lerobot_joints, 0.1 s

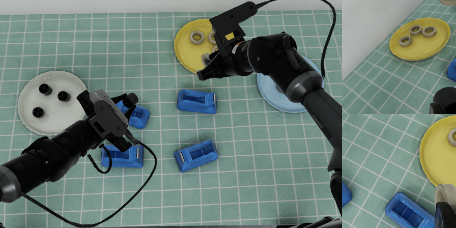R joints 21 94 -72 12 42 -18, 377 -122 187, 46 32 -83, 49 -87 -6, 11. L joints -37 74 -30 2 -14 24, 285 71 166, 71 -54 -45, -70 -61 -38, 25. Camera -1 0 858, 35 -3 -93, -3 -100 3
{"right_j1.pos": 20.8, "right_j2.pos": 93.6, "right_j3.pos": -72.1, "right_j4.pos": 12.2, "right_j5.pos": 42.2, "right_j6.pos": -17.5, "right_grip.pos": 11, "left_j1.pos": -37.4, "left_j2.pos": 73.9, "left_j3.pos": -30.5, "left_j4.pos": 1.6, "left_j5.pos": -14.0, "left_j6.pos": 23.5, "left_grip.pos": 25}

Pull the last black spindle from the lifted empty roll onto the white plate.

{"right_j1.pos": 20.3, "right_j2.pos": 99.3, "right_j3.pos": -75.0, "right_j4.pos": 10.3, "right_j5.pos": 38.8, "right_j6.pos": -15.0, "right_grip.pos": 0, "left_j1.pos": -32.5, "left_j2.pos": 71.5, "left_j3.pos": -30.1, "left_j4.pos": -0.1, "left_j5.pos": -5.2, "left_j6.pos": 24.6, "left_grip.pos": 22}
